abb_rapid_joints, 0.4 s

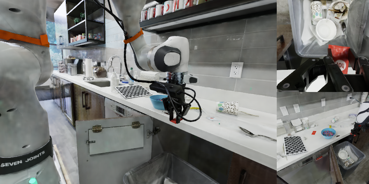R joints -27 8 16 -136 -2 149 -7, 516 -100 44, 7 0 -100, 7 100 1, 34. Camera 14 -430 290, 63 74 -21, 77 -64 3
MoveAbsJ [-27.1,7.8,15.8,-136.2,-1.6,149.1,-7.5], vmax, fine, tool0;
g_MoveTo 34.3;

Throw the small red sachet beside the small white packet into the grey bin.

MoveAbsJ [-28.4,1.3,16.0,-142.8,2.2,150.4,-14.4], vmax, fine, tool0;
g_MoveTo 51.8;
